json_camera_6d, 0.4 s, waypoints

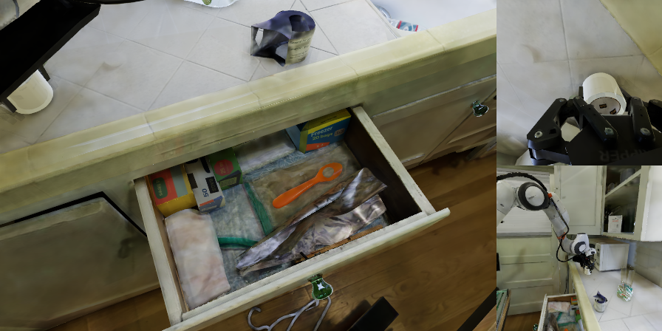R -306 -105 435, -23 32 92, -48 79 -39, 58. Camera 369, 0 -45 -89
{"arm": {"position": [-0.306, -0.105, 0.435], "rotation": [0.847, 0.530, 0.032, -0.477, 0.786, -0.392], "gripper": 0.058}}

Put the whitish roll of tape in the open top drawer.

{"arm": {"position": [-0.301, -0.106, 0.422], "rotation": [0.848, 0.529, 0.031, -0.476, 0.786, -0.394], "gripper": 0.018}}
